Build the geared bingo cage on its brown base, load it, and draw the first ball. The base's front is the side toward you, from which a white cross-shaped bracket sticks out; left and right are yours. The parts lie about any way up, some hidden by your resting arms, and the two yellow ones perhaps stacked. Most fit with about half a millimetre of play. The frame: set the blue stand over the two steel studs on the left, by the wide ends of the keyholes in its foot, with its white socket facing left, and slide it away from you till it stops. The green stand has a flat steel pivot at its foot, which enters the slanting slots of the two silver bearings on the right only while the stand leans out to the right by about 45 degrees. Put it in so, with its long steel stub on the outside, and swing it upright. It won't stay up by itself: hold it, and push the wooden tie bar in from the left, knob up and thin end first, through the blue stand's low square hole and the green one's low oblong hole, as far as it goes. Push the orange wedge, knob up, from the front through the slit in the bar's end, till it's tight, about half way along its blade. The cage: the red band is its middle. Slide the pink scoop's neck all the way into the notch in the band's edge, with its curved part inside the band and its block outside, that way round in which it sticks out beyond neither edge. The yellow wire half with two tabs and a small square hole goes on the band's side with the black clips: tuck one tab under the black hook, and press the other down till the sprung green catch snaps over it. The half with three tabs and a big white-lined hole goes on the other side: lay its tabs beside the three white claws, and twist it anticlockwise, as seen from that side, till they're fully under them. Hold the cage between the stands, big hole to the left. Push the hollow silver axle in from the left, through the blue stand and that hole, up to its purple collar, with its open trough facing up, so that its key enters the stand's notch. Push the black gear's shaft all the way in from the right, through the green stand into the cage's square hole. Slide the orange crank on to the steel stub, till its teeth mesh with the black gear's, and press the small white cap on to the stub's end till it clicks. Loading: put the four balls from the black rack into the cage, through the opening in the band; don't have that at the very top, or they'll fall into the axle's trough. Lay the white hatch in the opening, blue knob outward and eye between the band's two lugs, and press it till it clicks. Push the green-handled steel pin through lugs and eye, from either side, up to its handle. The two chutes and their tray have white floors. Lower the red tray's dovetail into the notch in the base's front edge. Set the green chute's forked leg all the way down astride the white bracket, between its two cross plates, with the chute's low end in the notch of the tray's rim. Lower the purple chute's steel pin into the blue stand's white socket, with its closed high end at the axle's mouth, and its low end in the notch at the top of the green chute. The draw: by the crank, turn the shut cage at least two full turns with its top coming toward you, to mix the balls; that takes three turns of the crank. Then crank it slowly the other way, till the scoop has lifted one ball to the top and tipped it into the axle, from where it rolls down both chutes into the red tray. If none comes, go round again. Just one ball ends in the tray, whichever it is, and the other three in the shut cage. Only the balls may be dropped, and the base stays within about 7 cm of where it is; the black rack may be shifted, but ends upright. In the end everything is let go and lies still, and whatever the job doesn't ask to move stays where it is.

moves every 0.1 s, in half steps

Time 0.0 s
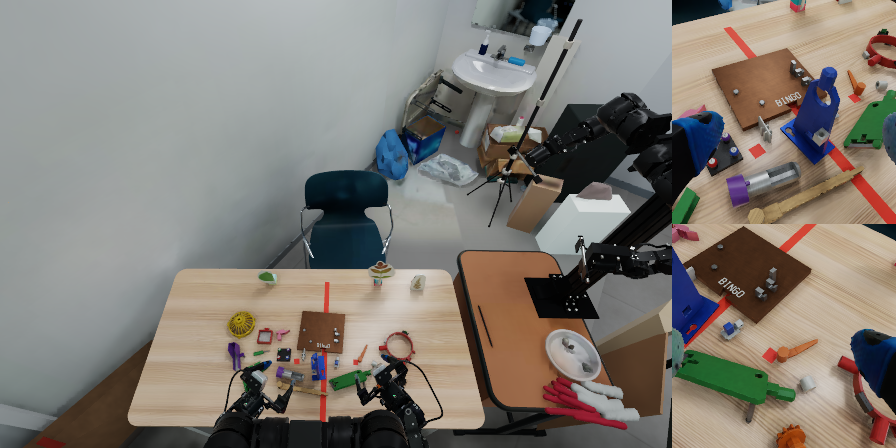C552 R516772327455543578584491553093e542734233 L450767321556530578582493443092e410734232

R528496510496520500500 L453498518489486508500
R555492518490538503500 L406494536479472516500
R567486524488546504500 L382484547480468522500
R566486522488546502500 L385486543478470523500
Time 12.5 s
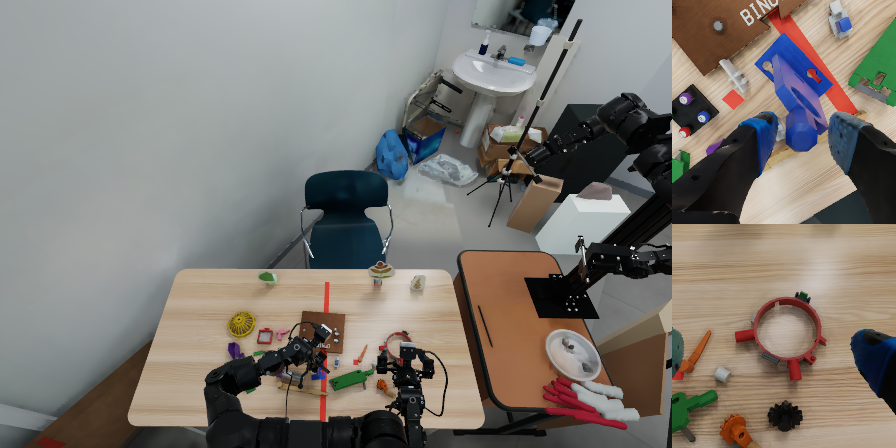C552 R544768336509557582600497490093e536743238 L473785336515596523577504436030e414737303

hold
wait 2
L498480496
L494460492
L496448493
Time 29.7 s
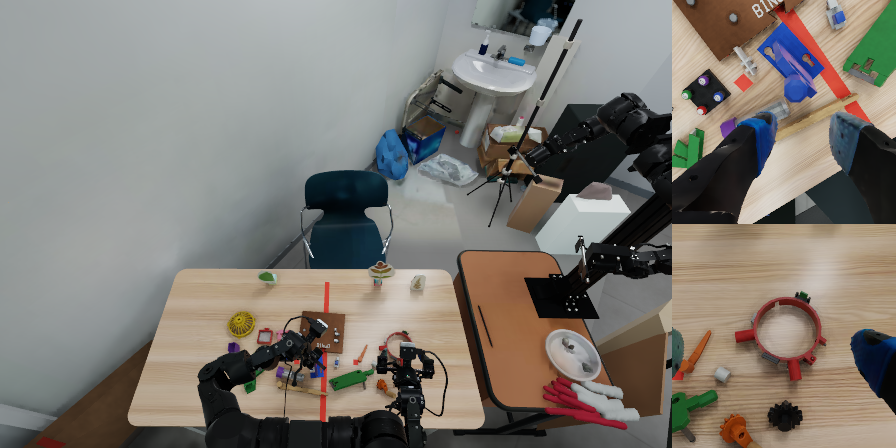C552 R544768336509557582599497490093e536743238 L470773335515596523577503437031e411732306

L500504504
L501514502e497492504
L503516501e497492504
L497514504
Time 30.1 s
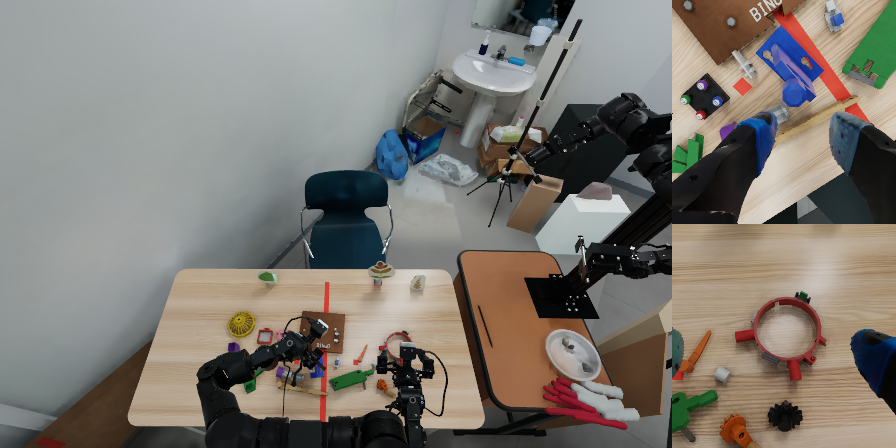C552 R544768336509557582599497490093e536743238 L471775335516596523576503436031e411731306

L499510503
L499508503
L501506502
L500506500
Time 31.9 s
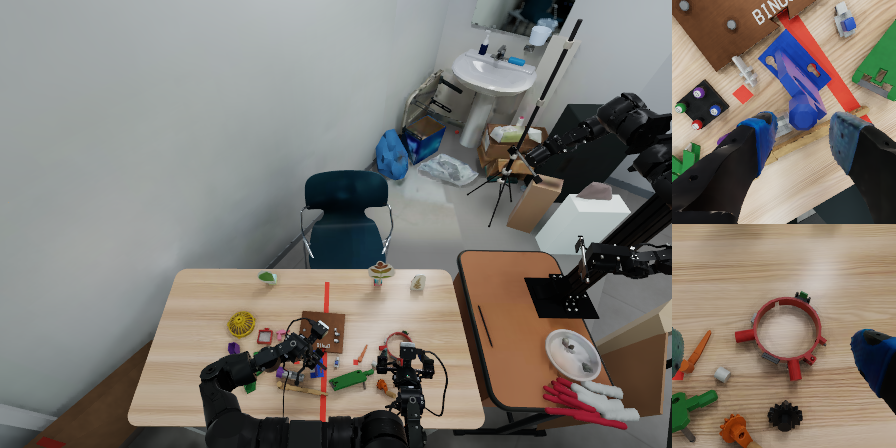C552 R544768336509557582599497490093e536743238 L471781337515596523577504437031e412733305

L505516502
L505514502
L505514502
L505514502e510516493
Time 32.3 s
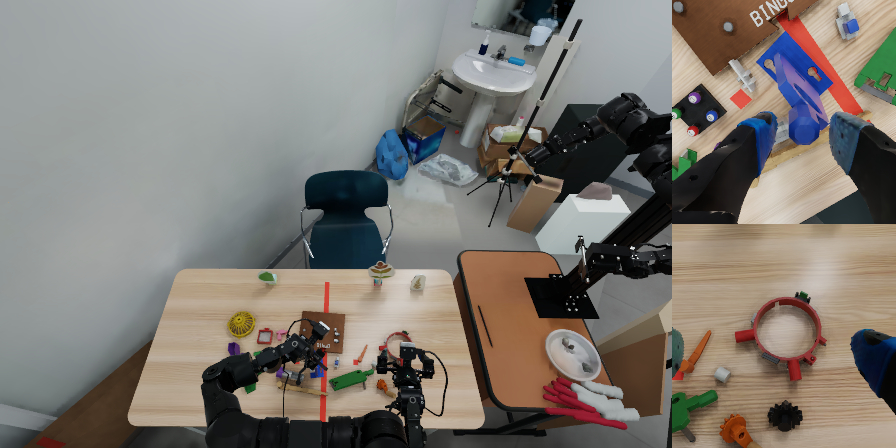C552 R544768336509557582599497490093e536743238 L471785338514596523577504436031e413735305

L503508501497500499468e508514494
L504500498497500499468
L501498502500500500480
L503498501500500500480
L502498499500500500480
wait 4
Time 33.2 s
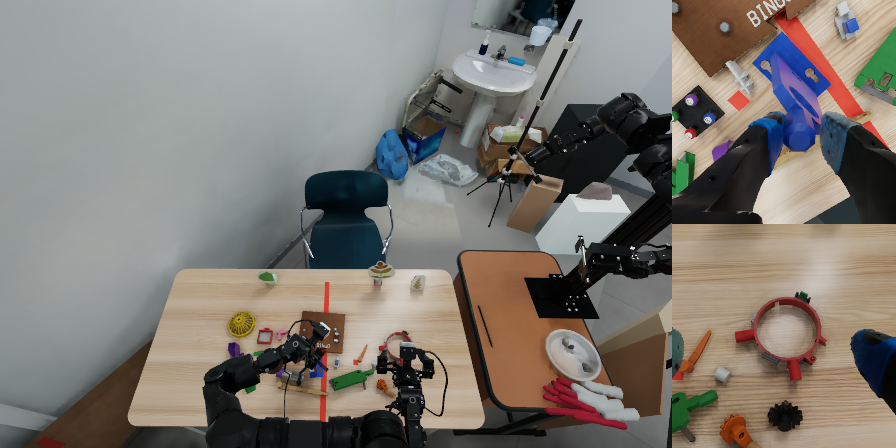C552 R544768336509557582599497490093e536743238 L472785337515596522577503436020e414736304

L501498502500500500514
L501498502500500500512
L500500500499500498509
hold
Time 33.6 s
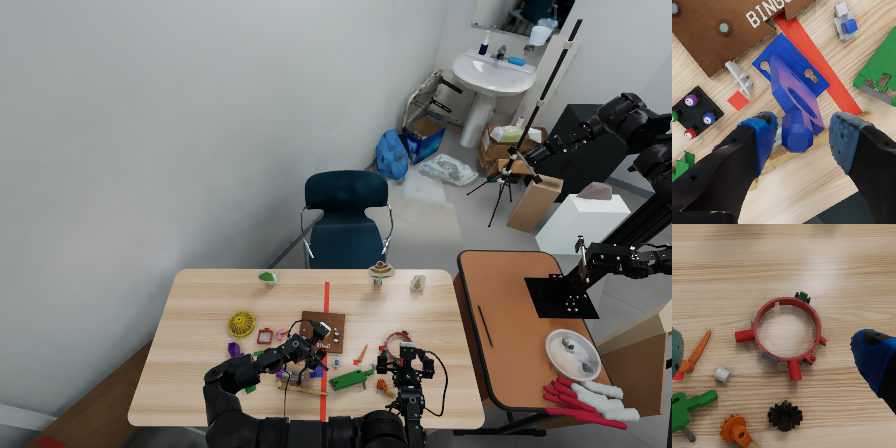C552 R544768336509557582599497490093e536743238 L472785338515596522577503436031e414736304

hold
hold
L497482495
L494462492
L493448495
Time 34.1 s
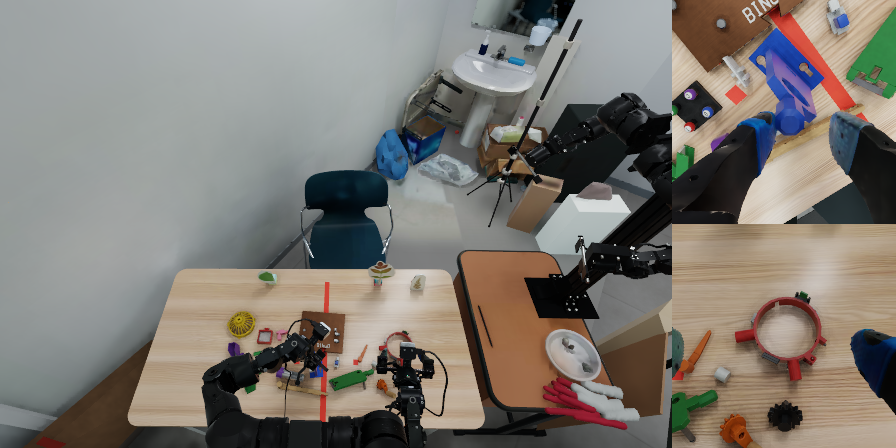C552 R544768336509557582599497490093e536743238 L472781336515597521576502435031e413735304

L489448497
L494468497
L497488499
hold
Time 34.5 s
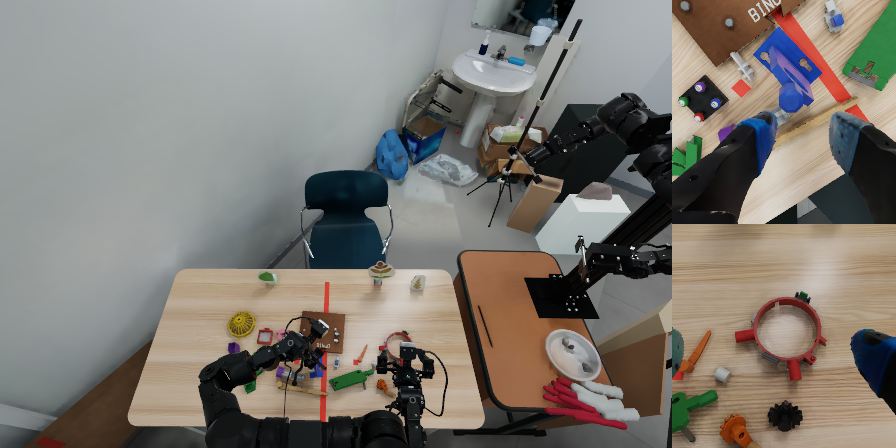C552 R544768336509557582599497490093e536743238 L471776336516596522576502435031e412733305

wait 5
L495488503
L490474503501498502500
L495484507
L500502504
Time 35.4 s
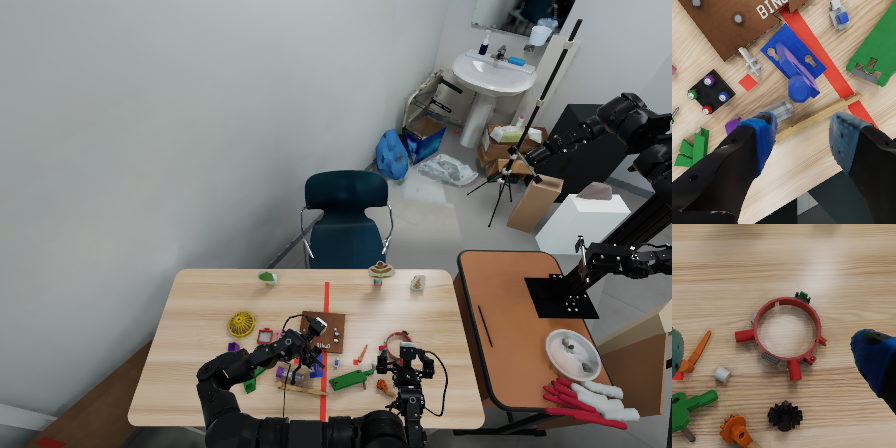C552 R544768336509557582599497490093e536743238 L470773336515596523577503436031e411731306

L503516501e497494504
L503518501e497494504
L497514504
L498508505
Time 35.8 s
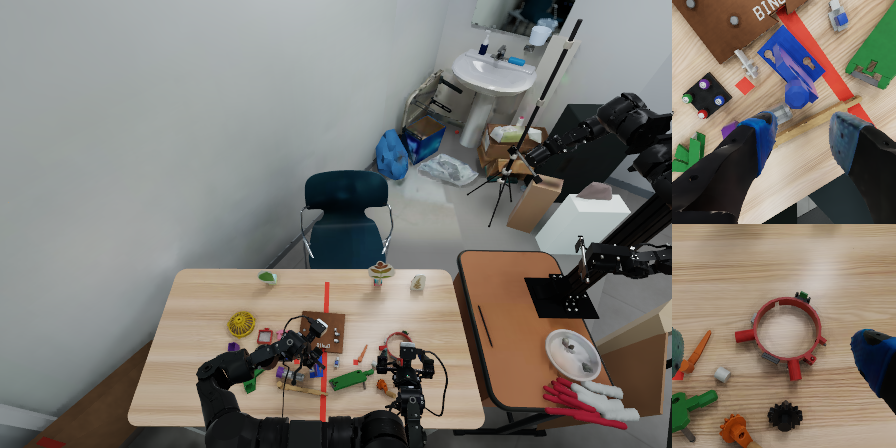C552 R544768336509557582599497490093e536743238 L470775336515596522577503436031e411731306

L501506502
L501506502
L500506500
L500504500
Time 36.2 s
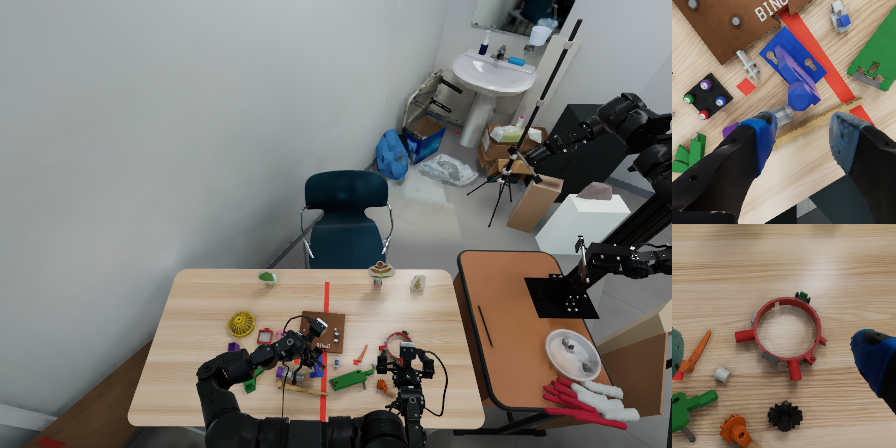C552 R544768336509557582599497490093e536743238 L470775336515596523577503437031e411731306

L502504499
hold
hold
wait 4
L504514503
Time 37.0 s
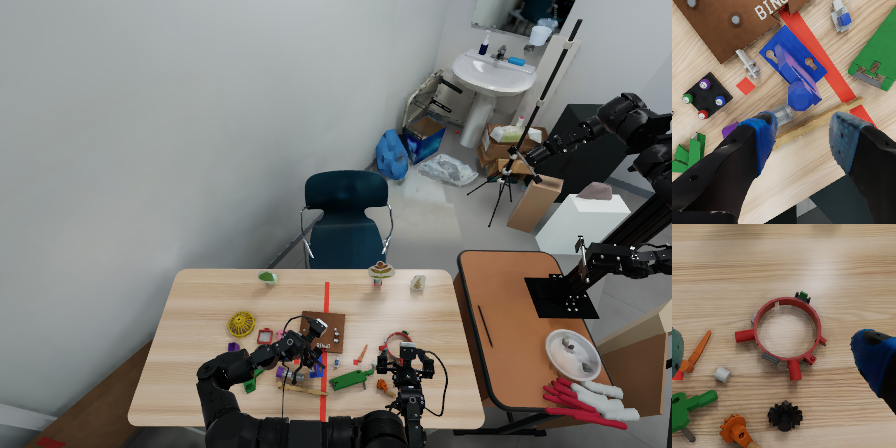C552 R544768336509557582599497490093e536743238 L470776337515596523577503437031e411731306

L506526503
L505530502500502500500
L506518499
L503514501
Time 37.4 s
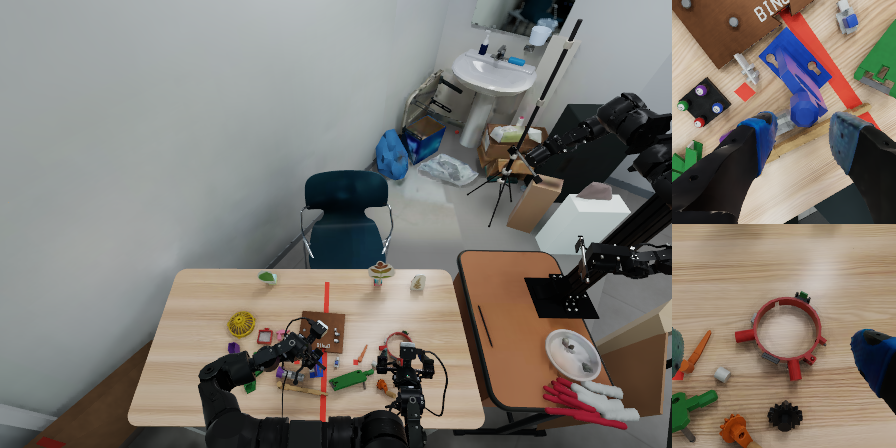C552 R544768336509557582599497490093e536743238 L470781337515596523577504436031e411733305

L505512502
L504514503
L505514502
L505514502e510516493
